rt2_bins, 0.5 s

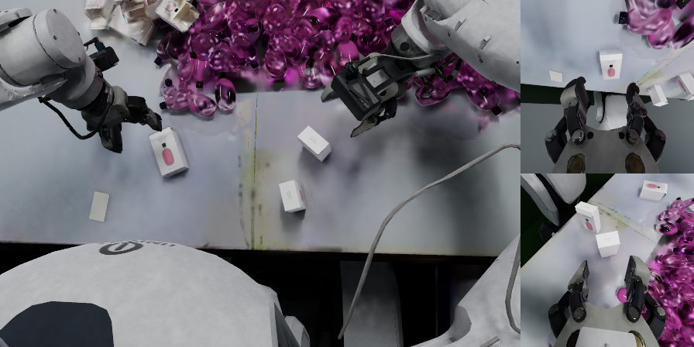R 330 -167 98, -50 67 -55, 80 60 1, 67. L 312 189 100, -26 -14 -96, 33 -94 5, 67. Camera 154 -194 854, 11 21 -97, 2 -98 -21

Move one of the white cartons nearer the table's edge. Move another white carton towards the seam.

0 128 137 123 128 128 149 114 128 121 121 137 115 141 115
